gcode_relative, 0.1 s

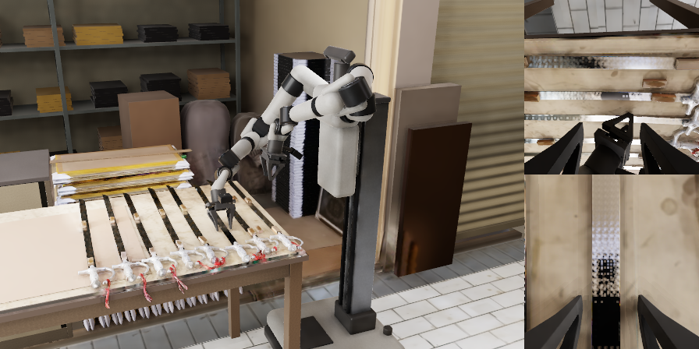R 475 86 13, 2 51 -86, 100 -2 1, 45. L 287 47 172, 19 0 -98, 1 100 0, 46. Camera 934 1689 819, -33 -88 -34, -94 35 0

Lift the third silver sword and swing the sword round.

T1 G91 G1 X-1.7 Y-1.0 Z0.0 A-0.1 B0.1 C0.0 S0.6
T2 G91 G1 X0.0 Y0.0 Z0.0 A0.0 B0.0 C0.0 S45.4
